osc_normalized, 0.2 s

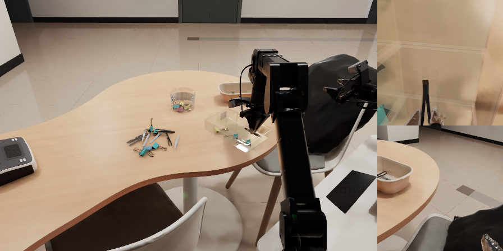R 248 -315 132, 99 -9 -13, -8 -99 6, 88. L 349 3 28, -4 15 -99, 0 -99 -15, 9. Camera -119 709 565, 63 -56 -53, -66 -75 0

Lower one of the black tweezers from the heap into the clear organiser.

[0.000, 0.000, 0.000, 0.000, 0.000, 0.000, -1.00, -0.002, 0.002, -0.031, 0.000, 0.000, 0.000, 1.00]
